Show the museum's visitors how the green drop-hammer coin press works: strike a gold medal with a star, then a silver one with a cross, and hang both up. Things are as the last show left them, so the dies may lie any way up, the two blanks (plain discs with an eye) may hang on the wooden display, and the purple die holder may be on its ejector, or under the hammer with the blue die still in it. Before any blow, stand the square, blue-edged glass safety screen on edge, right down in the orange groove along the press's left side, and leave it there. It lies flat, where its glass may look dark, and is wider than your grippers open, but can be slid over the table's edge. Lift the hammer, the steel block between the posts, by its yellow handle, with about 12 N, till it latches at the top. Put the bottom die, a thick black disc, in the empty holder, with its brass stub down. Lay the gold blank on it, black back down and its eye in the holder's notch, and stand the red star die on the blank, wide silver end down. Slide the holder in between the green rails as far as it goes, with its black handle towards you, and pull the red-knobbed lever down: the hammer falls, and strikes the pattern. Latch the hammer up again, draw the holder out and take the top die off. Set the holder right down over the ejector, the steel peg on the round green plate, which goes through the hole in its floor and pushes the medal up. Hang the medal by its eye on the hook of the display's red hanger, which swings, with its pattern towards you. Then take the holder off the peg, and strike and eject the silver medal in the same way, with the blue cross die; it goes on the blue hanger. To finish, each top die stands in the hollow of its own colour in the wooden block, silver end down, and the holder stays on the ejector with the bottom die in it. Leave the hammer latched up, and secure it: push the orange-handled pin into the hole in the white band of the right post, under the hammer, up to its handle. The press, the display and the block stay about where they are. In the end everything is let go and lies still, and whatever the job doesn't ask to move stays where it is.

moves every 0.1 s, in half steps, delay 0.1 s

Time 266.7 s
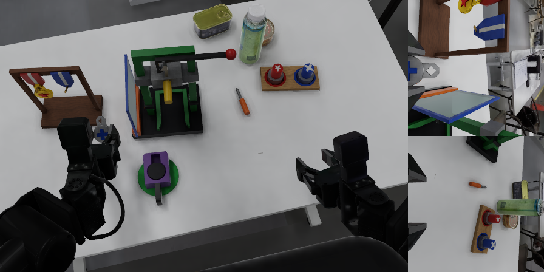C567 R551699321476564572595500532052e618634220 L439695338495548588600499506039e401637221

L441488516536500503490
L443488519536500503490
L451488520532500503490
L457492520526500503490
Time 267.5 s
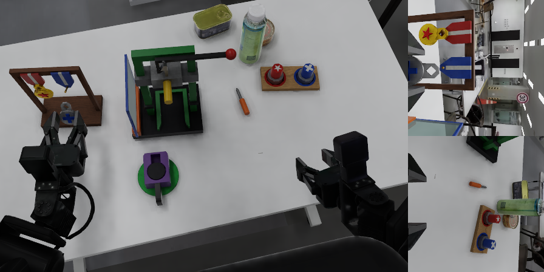C567 R551699321476564572595500532052e618634220 L423691345496510599600500504039e408643220

L495492524e518510512
L496492522
L494498517
L494502517502500500490
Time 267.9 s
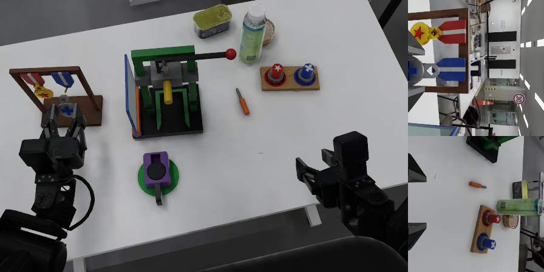C567 R551699321476564572595500532052e618634220 L423690348496508600600500504039e411644222

L494498519
L495492513
L498490510
L497492505
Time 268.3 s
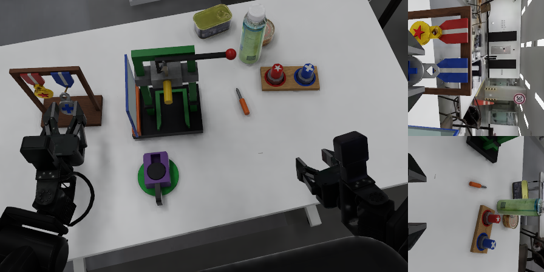C567 R551699321476564572595500532052e618634220 L422691350496508600600500504039e412645224

L497492505
L497494504
L497494504
L499496504
L500496502
hold
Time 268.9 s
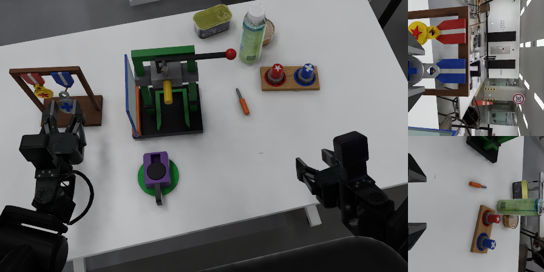C567 R551699321476564572595500532052e618634220 L422690351496508600600500504039e413645224

hold
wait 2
L499504506502502500490
L500506510
L500506512
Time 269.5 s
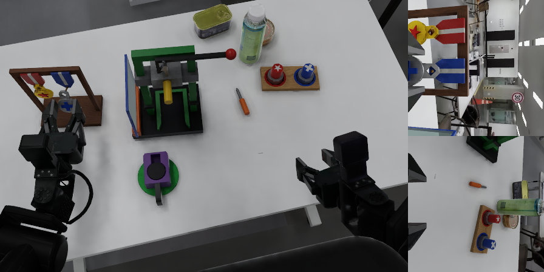C567 R551699321476564572595500532052e618634220 L422691351497507600600501503039e413645225

L501502513
L501504515
L501504515
L501504515
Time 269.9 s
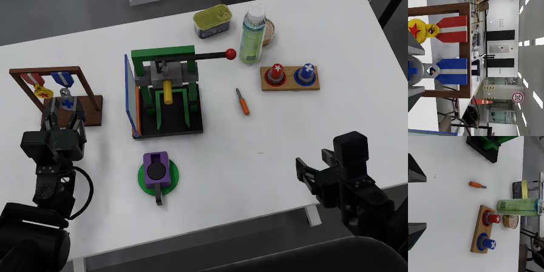C567 R551699321476564572595500532052e618634220 L422692354497507600600501503039e416646228

L501504515
L502502511
L502504509
L500508508
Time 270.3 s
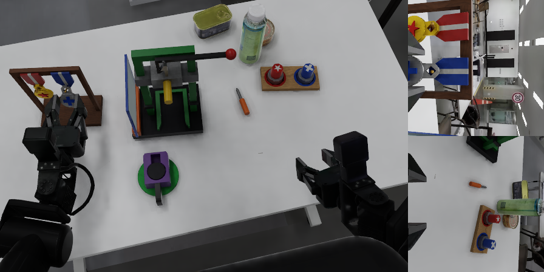C567 R551699321476564572595500532052e618634220 L421693356497507600600501503039e418646230

L503506505
hold
hold
hold
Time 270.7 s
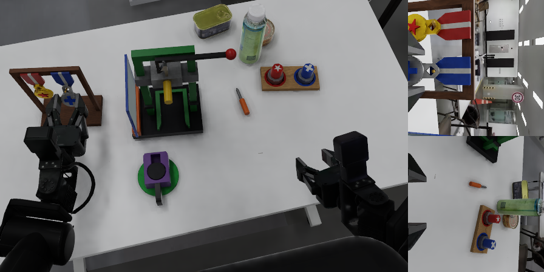C567 R551699321476564572595500532052e617635221 L422694356497507600600501503039e419646231

R485510523 L500500500502500500514
R468518546504500501500 L500500500502500500512
R458518557505502503500 L502500502500500500511
R455520558504502503495 L502500500
R457520560504502503495 L499502496
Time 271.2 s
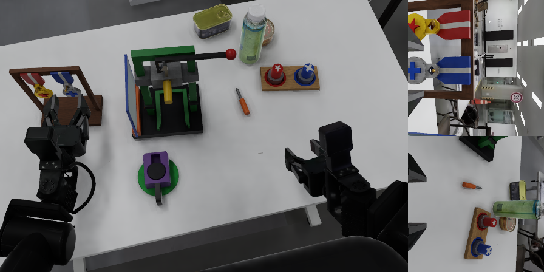C567 R545702329476563574595499531051e611641226 L422693357497506600600500503050e420647232

R459518559505500503500 L499504494
R458518557 L499504475
R457520559504502501500 L501506455
R457518559 L501512447
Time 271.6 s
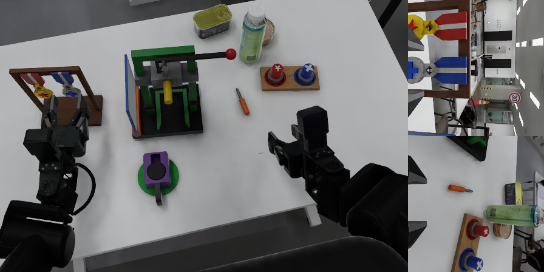C567 R538707341476561576595499531048e601647234 L422692354496505600600500504050e418646229

R455518558504502503494 L504516440490502500507
R455518560505502503494 L508514432484502501507
R456518556 L506514430482502500505
R456520556504500501500 L508516430477504501512
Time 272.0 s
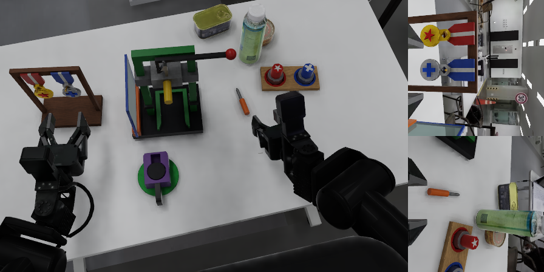C567 R530711352476559577596500530042e590651242 L423693344496511599600500504056e409644219

R457518560506500501500 L508518430473504501511
R456520556 L508514432473504501507
R475508534 L511514427471504500513
R489498512 L510514420469504502511
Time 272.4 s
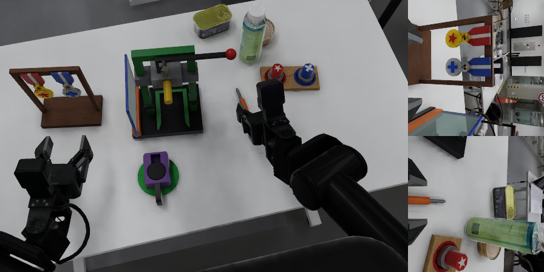C567 R522715362476557579596499530042e580652251 L424695331498528596600500502069e398636210

L508512434473504503508
L508512434473504501513
L508512432473504501511e471458474
L507510438475504501508e476462477
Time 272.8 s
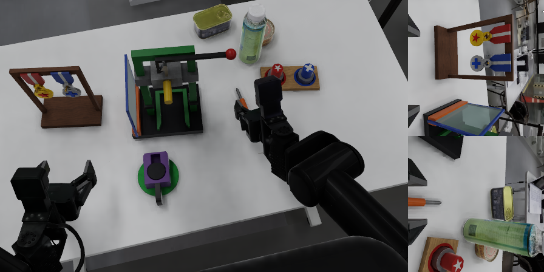C567 R522715363476556579596499530042e578651252 L426696318500546589600500500084e390626205

L502508462485502501500
L502506470489502502511
L501510465487502501511
L503508468488502500508
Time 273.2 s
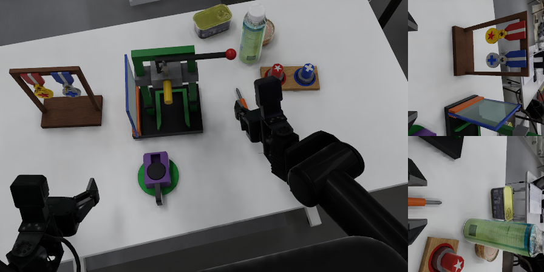C567 R522715363476556579596499530042e578651252 L427697310501555584600500498095e387621202

L499508473488500500500
L501506478489500502500
L500504480491502502500
Re509494508 L500506480494502501500
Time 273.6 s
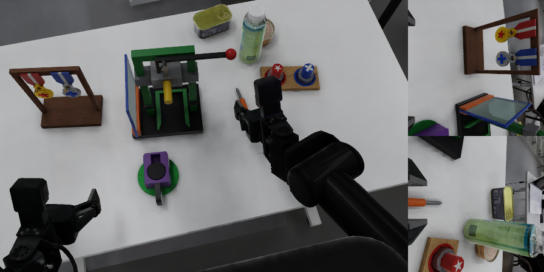C567 R522715363476556579596499530042e579651252 L428697306502560580600500498100e385617202

Re508494510 L500506482494500501500
R504500503 L500506480492500500500
L501506486494502501500
L497506493
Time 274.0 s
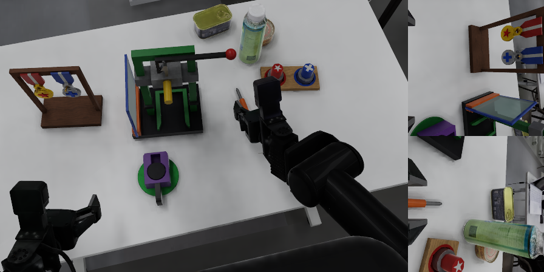C567 R521715363476556579595499530042e579651253 L428697303502563577600500497100e384615201

L499504496
L499504496
L498504498
L498504498
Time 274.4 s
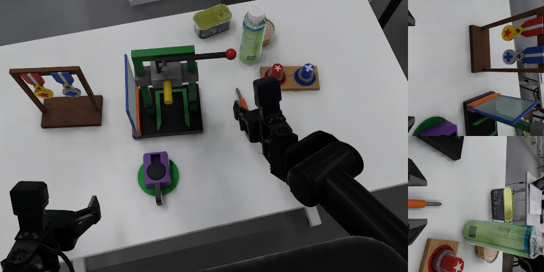C567 R521715363476556579595500530042e579651253 L428697303502564577600500497100e384615201

L498504498
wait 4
R500512500502502500500
R500522500
R496528497
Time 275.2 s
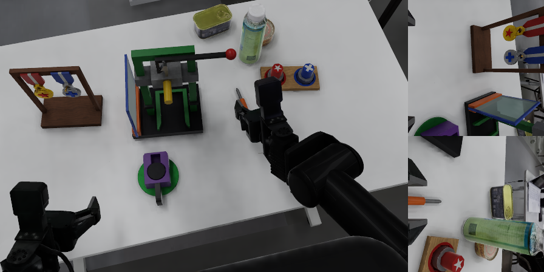C567 R522716364477556580596499529042e579651253 L428698302502564577600500497100e384615201

R496520499
R496514499
R494514499
R494514499
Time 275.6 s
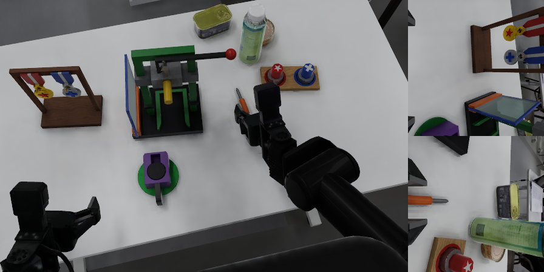C567 R522720363477556580596499528042e577651253 L428698302502564577600500497100e384615201

R494514499
R494508499500500502487
R494504499500500502487e504496509
R496500499500500500462e508494510
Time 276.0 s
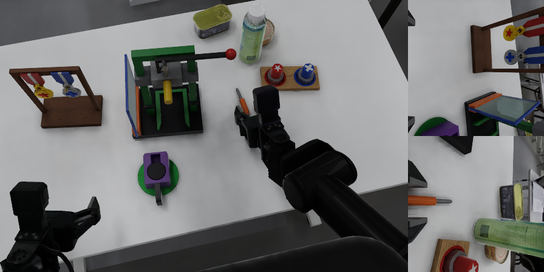C567 R522722363477556580596500528035e575651254 L428698302502564577600500497100e384615201

R500498502500498498469
R498496502500500500482
R498498500500500500488
R496498499500500500488
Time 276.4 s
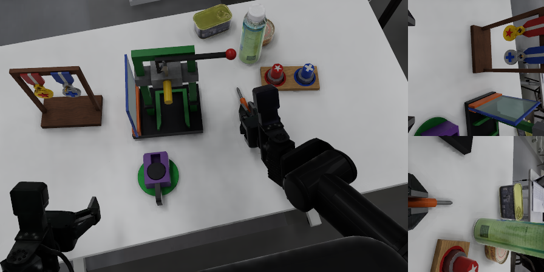C567 R522722363477556580596500528013e576651255 L428698302502564577600500497100e384615201

R496500497500500500488
hold
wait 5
R497472495
R492444488
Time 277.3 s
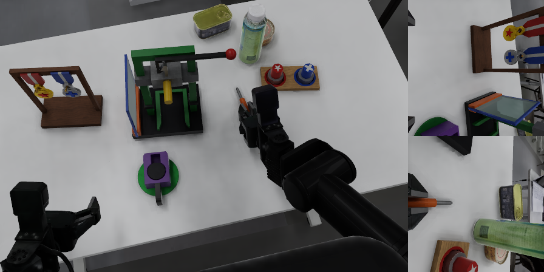C567 R521721363477556580596500528013e577651254 L428698302502564577600500497100e384615201

R479432465504504501490
R468440438504508501490
R455450421504508503490
R455450423504508503490
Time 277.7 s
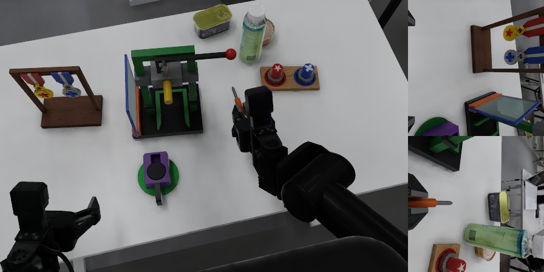C567 R516709355481554582597499523013e581652248 L428698302502564577600500497100e384615201

R448446428504508501490
R440440436504508501490
R431434451505508503490
R428432465505508503490
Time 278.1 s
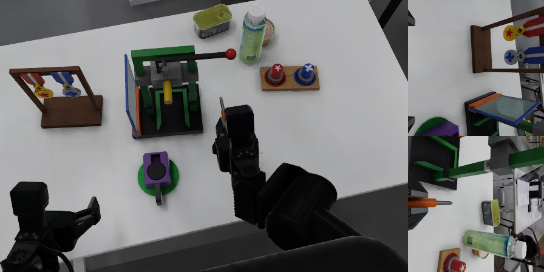C567 R506697342487551585599499516013e578655241 L428698302502564577600500497100e384615201

R427432479505510503490
R426430491505510503490
R452454506504504503490e469496532
R480480516e498492538
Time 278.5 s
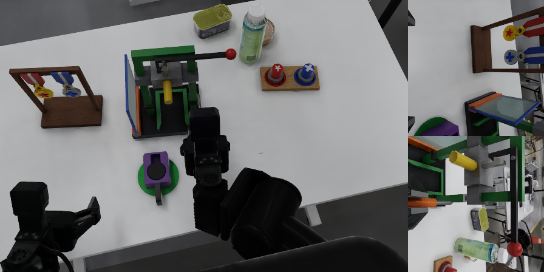C567 R492685337492549587600500509013e568656240 L428698302502564577600500497100e384615201

R501496523
R500498518
R498498518
R497496516e504492529
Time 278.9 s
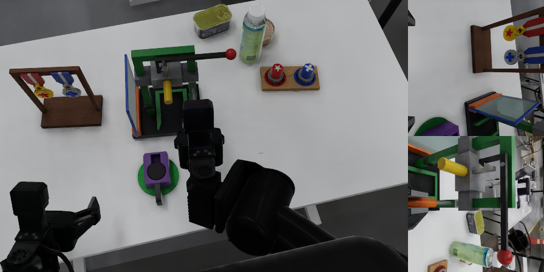C567 R491683340492548587600500509013e568655245 L428698302502564577600500497100e384615201

R500496510e507492526
R502496509
R503500505
R504502503
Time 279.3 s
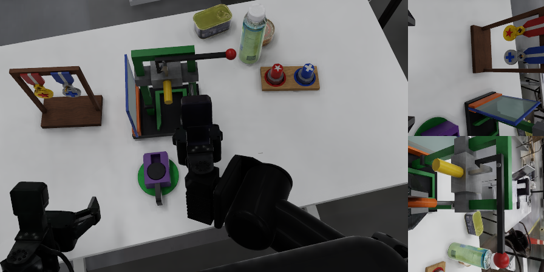C567 R490683341491548587600501509013e568654248 L428698302502564577600500497100e384615201

R504502503
R504502503
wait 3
R501500504
R502502511502498498490
R501500513
R500500510
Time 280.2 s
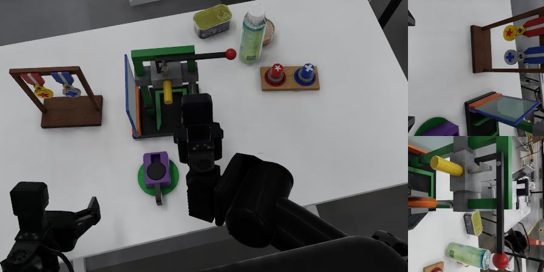C567 R491683343491548588599500510013e569654249 L428698302502564577600500497100e384615201

R498500508e509490524
R498500508e511490527
R501496516
R498498518
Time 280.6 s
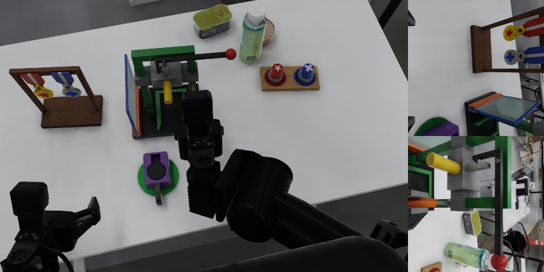C567 R491683345491547588599499510013e570652253 L428698302502564577600500497100e384615201

R496498520
R496498520
R496498520e499490524
R496498518e503488525
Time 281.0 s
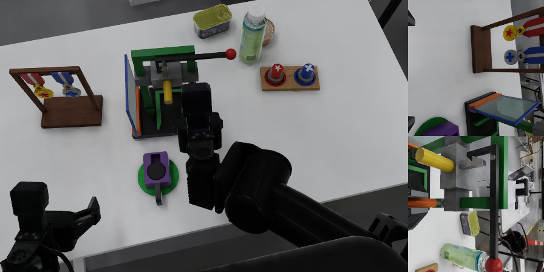C567 R491683348491547588599499510013e569651255 L428698302502564577600500497100e384615201

R499496514
R500498512
R497498514
R497498514
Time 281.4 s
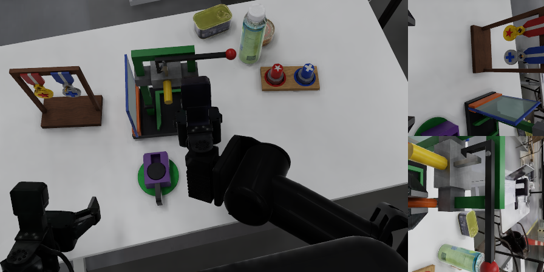C567 R490683351491547588599499510013e569650259 L428698302502564577600500497100e384615201

R497498514
R498498508e503492515
R497498504e505492513
hold
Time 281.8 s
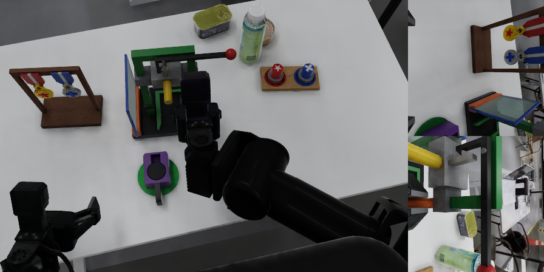C567 R490683353491548588599500510013e568649260 L428698302502564577600500497100e384615201

hold
hold
hold
R500498500500500502522
R500498500500500502522
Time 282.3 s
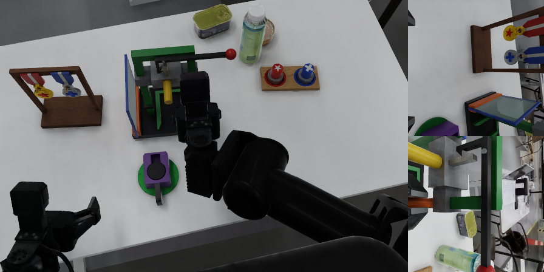C567 R490683353491547588599499510014e569649261 L428698302502564577600500497100e384615201

R500498500500500500518
R500500500500500500505
hold
hold
